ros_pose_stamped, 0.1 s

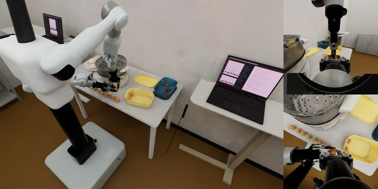R 391 -132 123, 1 0 -100, 53 -85 0, 36. L 390 -134 116, 50 -81 -31, -85 -53 0, 36. Camera -252 -836 913, 61 42 -68, 57 -82 0
right_pose: {position: {x: 0.3912, y: -0.1315, z: 0.1227}, orientation: {x: 0.962, y: 0.274, z: 0.003, w: 0.001}}
right_gripper: {position: 0.0357}
left_pose: {position: {x: 0.3903, y: -0.1341, z: 0.1164}, orientation: {x: 0.708, y: -0.391, z: 0.514, w: 0.286}}
left_gripper: {position: 0.0357}

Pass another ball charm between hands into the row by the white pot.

right_pose: {position: {x: 0.3913, y: -0.1316, z: 0.1228}, orientation: {x: 0.962, y: 0.274, z: 0.003, w: 0.001}}
right_gripper: {position: 0.0263}
left_pose: {position: {x: 0.3904, y: -0.1342, z: 0.1165}, orientation: {x: 0.708, y: -0.390, z: 0.514, w: 0.286}}
left_gripper: {position: 0.0241}
